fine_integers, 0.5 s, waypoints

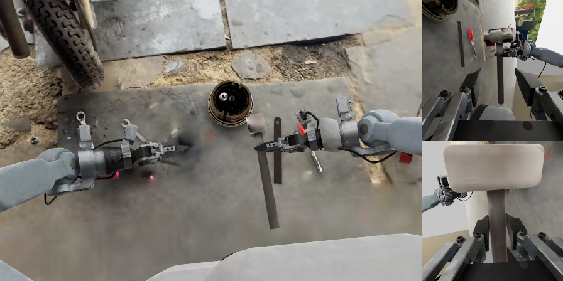R 344 -95 210, 2 93 -36, 4 -36 -93, 24. L 351 107 254, 12 -96 -26, -6 -27 96, 47. Camera 110 57 1192, 26 -3 -96, -10 -99 0
34425,-9549,21023,-19420,-278,-414,2366,35135,10696,25427,18386,242,1529,4687

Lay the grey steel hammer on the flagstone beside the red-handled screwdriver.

35408,-14859,19894,-21836,-845,-822,0,33482,17092,27697,20216,607,3303,4632
